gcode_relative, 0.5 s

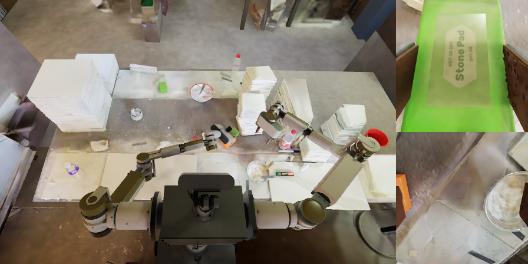R 510 -393 234, 0 0 -100, -79 -62 0, 83. L 589 -219 127, 43 -56 -70, -79 -61 0, 53. Camera -149 40 1368, 52 -3 -85, -1 -100 3

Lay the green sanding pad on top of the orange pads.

T1 G91 G1 X0.0 Y0.0 Z0.0 A0.0 B0.0 C0.0 S81.7
T2 G91 G1 X-0.2 Y1.8 Z-21.1 A0.0 B0.0 C0.0 S12.2
